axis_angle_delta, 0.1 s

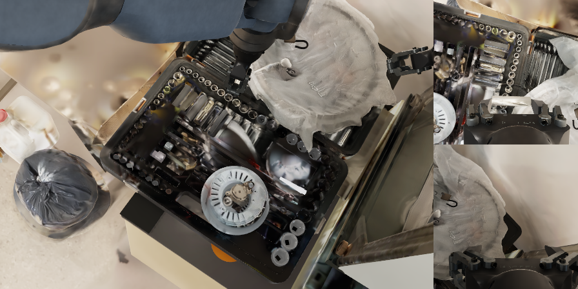R 674 -265 231, 54 -8 -84, 43 -83 36, 103. L 576 18 121, 12 -7 -99, 99 -6 12, 66. Camera 143 51 870, 36 -4 -93, 29 -95 15

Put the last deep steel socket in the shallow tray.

right position: 0.0 0.0 0.0; rotation: -0.56 0.81 0.15 0.1
left position: -1.6 1.0 -2.9; rotation: 0.32 0.43 -0.85 5.3; gripper: 4.6
